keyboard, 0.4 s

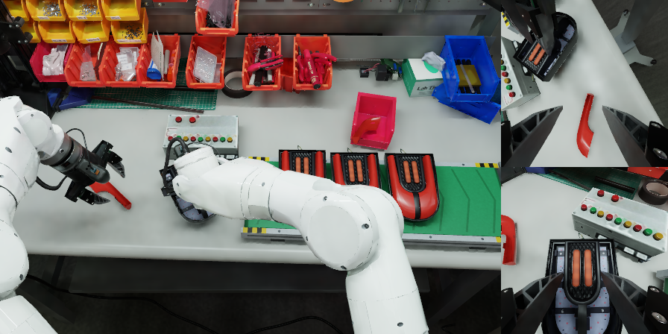R -181 904 567, -26 82 51, 89 0 45, 59. L -358 864 535, 28 95 10, -49 24 -84, 61. Camera 965, -3 83 56, 100 4 0

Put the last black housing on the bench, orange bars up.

R> d5 w10 e13 x41 L> a9 f17 w4 i2 e9 j7 x1
